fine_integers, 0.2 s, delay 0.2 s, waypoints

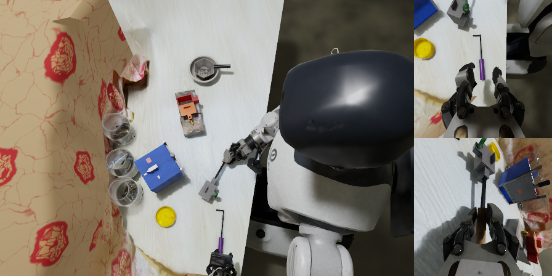R 232 -55 36, 63 67 -41, 67 -20 71, 22. L 187 305 112, 3 -74 -67, -100 -5 1, 38. Camera 269 191 1206, 6 -27 -96, -98 -20 0
23190,-5523,3606,17118,19571,16899,2203,18676,30509,11179,17803,-16882,7792,3781

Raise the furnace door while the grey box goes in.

23167,-5509,3775,17089,19548,16907,0,18721,30579,11117,17868,-16830,7830,3981
